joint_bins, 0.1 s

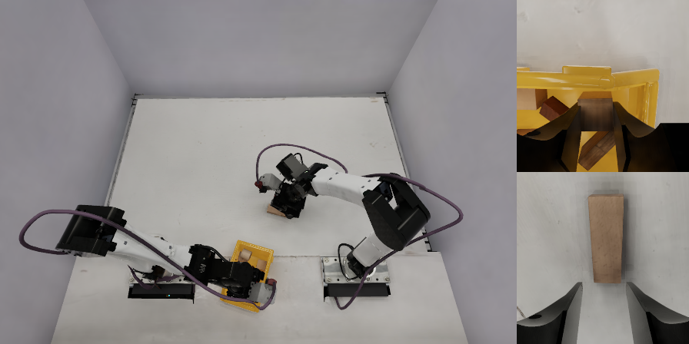R joints 39 91 48 -32 -14 -26, 193 -111 42, 1 34 -94, 95 -28 -9, 44. L joints -100 75 27 -1 2 8, -55 23 46, -14 -62 -77, -97 26 -3, 30. Camera -164 -6 964, 48 1 -88, 0 -100 -1

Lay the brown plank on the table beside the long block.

131 117 128 119 130 134 79 128 122 137 113 128 128 48
